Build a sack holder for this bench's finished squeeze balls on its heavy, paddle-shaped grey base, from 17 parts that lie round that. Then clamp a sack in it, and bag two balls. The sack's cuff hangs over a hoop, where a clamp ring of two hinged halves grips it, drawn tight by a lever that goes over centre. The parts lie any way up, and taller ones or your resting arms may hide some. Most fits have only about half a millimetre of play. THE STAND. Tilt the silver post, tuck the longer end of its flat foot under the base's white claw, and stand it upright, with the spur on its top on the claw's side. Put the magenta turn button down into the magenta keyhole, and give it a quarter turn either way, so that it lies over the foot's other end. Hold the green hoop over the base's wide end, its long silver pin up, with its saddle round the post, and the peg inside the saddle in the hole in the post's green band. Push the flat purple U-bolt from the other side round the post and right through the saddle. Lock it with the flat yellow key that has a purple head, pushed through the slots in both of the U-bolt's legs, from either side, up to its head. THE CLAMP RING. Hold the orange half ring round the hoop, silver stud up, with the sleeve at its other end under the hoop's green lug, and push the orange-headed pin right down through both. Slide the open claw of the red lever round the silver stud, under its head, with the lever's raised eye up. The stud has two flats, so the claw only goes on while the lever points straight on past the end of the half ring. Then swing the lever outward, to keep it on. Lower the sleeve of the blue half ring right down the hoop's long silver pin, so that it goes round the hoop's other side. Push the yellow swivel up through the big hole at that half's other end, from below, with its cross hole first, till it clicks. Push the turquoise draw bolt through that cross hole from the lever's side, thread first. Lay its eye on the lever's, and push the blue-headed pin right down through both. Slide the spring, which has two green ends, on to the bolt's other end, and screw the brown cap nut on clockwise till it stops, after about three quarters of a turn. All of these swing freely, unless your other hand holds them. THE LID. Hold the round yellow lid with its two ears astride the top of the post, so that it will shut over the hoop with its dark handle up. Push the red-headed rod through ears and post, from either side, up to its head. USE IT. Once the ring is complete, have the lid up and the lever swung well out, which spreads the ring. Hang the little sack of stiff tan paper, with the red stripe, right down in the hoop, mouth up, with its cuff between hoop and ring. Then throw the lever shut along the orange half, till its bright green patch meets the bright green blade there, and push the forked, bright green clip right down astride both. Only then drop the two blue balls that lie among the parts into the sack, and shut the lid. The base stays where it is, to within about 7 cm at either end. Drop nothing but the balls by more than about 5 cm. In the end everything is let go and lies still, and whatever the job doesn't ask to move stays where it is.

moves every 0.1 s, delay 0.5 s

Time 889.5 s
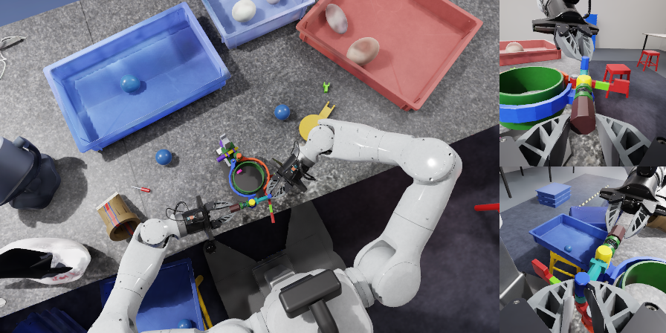C576 R514770289441553439427496568013e605686295 L485774279590527533534501406023e417715190

L501500500518500506490
L501499500518500506490
L501499500518500506490
L501499500518500506490
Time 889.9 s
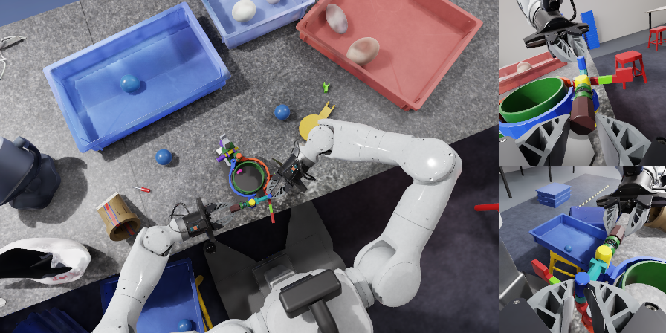C576 R514770289441553439427496568013e605686295 L485774280588526540531531410023e417716187

L500499500518500506490
L500499500518500507490
L501500500518500507490
L501500500518500506490
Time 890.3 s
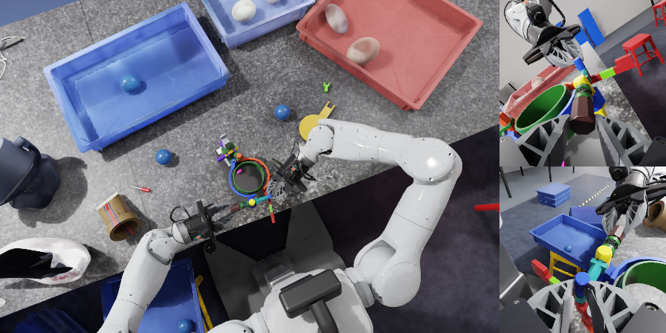C576 R514770289441553439427496568013e605686295 L485774280585522547526561425023e417717183

L501500500518500506490
L500499500518501506490
L500500500518501507490
L500500500518500507490
